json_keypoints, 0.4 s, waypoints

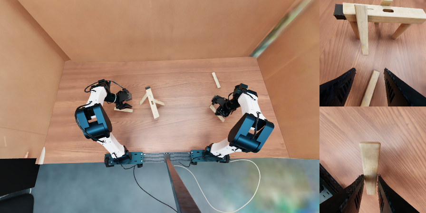R 259 -342 92, -3 22 -97, 73 -66 -18, 24. L 349 234 97, 6 -64 -76, -98 -17 7, 56. Camera 28 25 917, 33 1 -94, -3 -100 -2
{"right": {"points": [263.2, -368.5, 209.2, 243.2, -327.2, 96.1, 275.0, -356.3, 88.4]}, "left": {"points": [342.2, 310.8, 188.3, 312.0, 227.2, 99.2, 386.7, 240.0, 94.2]}}

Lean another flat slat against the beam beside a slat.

{"right": {"points": [268.9, -317.1, 221.7, 261.9, -266.5, 112.7, 279.0, -276.2, 108.9]}, "left": {"points": [341.4, 310.6, 219.5, 309.2, 256.2, 110.4, 386.1, 260.0, 113.0]}}
